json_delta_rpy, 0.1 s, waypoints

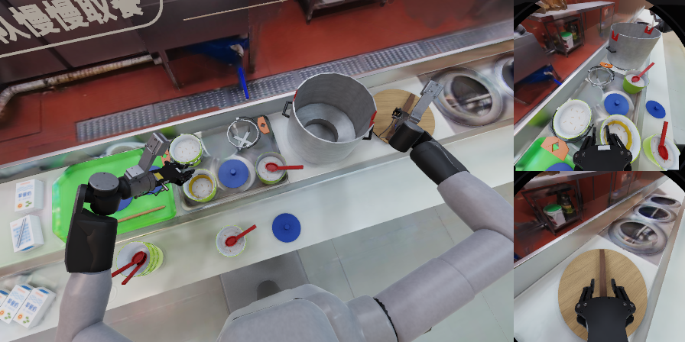R 495 -681 68, 49 -65 -59, -80 -60 0, 40. L 512 131 112, 30 -64 -71, -89 -46 3, 22. Camera 187 4 845, 32 -11 -94, -31 -95 0

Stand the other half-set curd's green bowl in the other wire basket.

{"right": {"position": {"x": -0.3, "y": 0.6, "z": 0.4}, "rotation": {"roll": -0.1, "pitch": 0.0, "yaw": 0.0}, "grip": 0.56}, "left": {"position": {"x": -13.3, "y": 29.7, "z": 3.8}, "rotation": {"roll": -3.5, "pitch": 6.8, "yaw": 2.4}}}
